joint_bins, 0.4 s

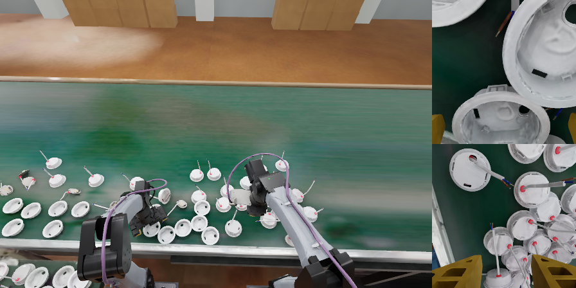R joints 17 83 74 -69 1 -70, 274 -147 184, 20 4 -98, 98 -4 20, 35. L joints 10 91 47 -45 0 -24, 241 274 30, 1 0 -100, 57 -82 1, 92. Camera -72 -12 902, 68 2 -74, 3 -100 1

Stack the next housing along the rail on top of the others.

128 128 128 128 128 128 98 128 130 129 127 128 128 254
